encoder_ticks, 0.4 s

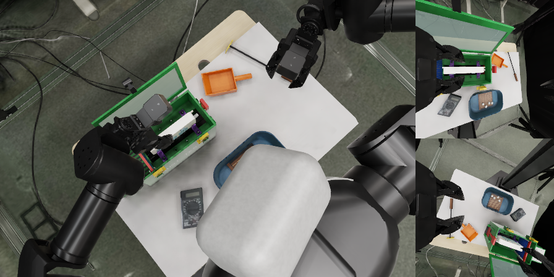R joints -10 -100 31 -127 -14 6 60, 278 -331 272, -9 25 -96, 94 35 0, 48. L joints -54 34 -70 -113 9 62 -54, 395 -11 217, -2 -45 -89, -100 8 -1, 42. Camera 153 42 1222, 14 -12 -98, -66 -75 0
1934,906,2406,601,1894,2113,2731,48,1438,2430,1257,766,2153,2755,1428,42

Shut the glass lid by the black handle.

1934,906,2406,601,1894,2113,2731,49,1206,2409,1083,748,2031,2646,1273,44
